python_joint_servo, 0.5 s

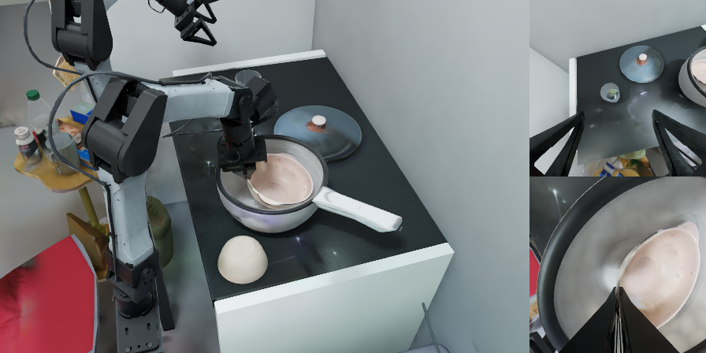R joints 39 98 71 -52 -1 -41, 270 34 98, 14 14 -98, 98 -18 11, 4. L joints 56 81 81 -64 38 59, 261 390 267, 70 -5 -71, -18 -98 -10, 94. Camera 118 -722 852, 18 69 -70, 97 -24 1
right.servo_j([0.677, 1.705, 1.247, -0.913, -0.024, -0.719])
right.gripper.move(0.004)
left.servo_j([0.974, 1.405, 1.420, -1.122, 0.658, 1.029])
left.gripper.move(0.094)

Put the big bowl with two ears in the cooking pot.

right.servo_j([0.677, 1.709, 1.209, -0.900, -0.034, -0.716])
right.gripper.move(0.000)
left.gripper.move(0.095)
